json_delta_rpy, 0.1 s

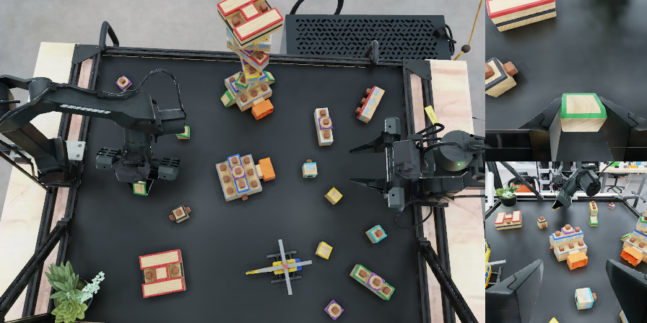R 2 -236 198, 1 94 -33, 100 -1 0, 57. L -37 249 54, -64 7 -76, 10 99 1, 31. Camera -223 -13 959, 28 2 -96, 5 -100 0

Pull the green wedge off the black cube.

{"right": {"position": {"x": 0.3, "y": -0.1, "z": 0.1}, "grip": 0.73}, "left": {"position": {"x": 4.7, "y": -2.3, "z": -5.1}, "rotation": {"roll": -0.4, "pitch": 4.3, "yaw": 5.4}, "grip": 0.00}}
